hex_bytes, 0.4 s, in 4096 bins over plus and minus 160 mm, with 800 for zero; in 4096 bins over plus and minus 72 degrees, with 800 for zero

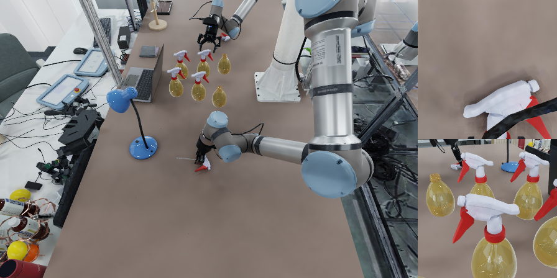R -22 884 1304, -23 59 -78, -96 0 28, 88. L -65 975 573, -30 95 1, -8 -2 -100, 49. Camera 1009, -1 82 58, 100 1 0

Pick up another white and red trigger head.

8008008008008008000007F98007EF80080080070D
